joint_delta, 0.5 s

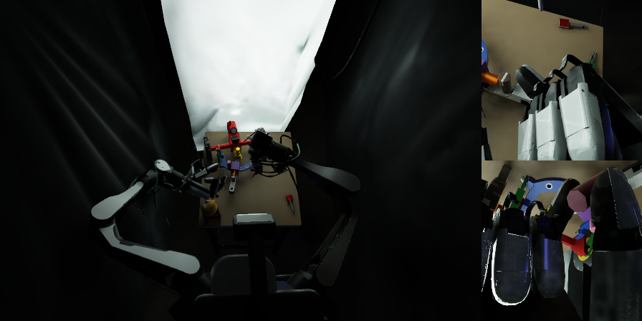R joints 11 -91 71 -28 -88 -11, 408 -42 190, -30 47 -83, -86 25 45, 14, tips 49 88 59, 51 48 64, 27 74 -2, 39 71 -18, 48 69 -36. L joints 31 -49 70 103 -74 107, 400 107 165, 69 -57 -45, -72 -59 -35, 31, tips 33 -107 65, 36 -42 72, 25 -74 9, 40 -72 -4, 57 -69 -15. Camera -100 38 1163, 49 -1 -87, 1 -100 1

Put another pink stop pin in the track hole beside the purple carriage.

R460446467345506449486i500500500r500500500l500500500 L609432630393465709512t500497500i500502500
